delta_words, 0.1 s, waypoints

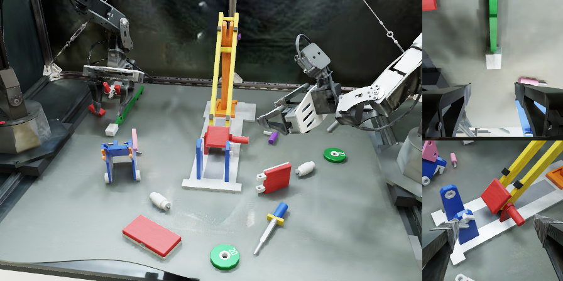R 120 412 710, -74 39 55, 59 -2 81, 66. L -261 519 901, -11 87 -49, 98 0 -20, 53. Camera 587, 0 56 83, 100 0 0

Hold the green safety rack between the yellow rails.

R left 1 tipaway 0 open 1 L left 1 near 1 tipaway 0 close 1
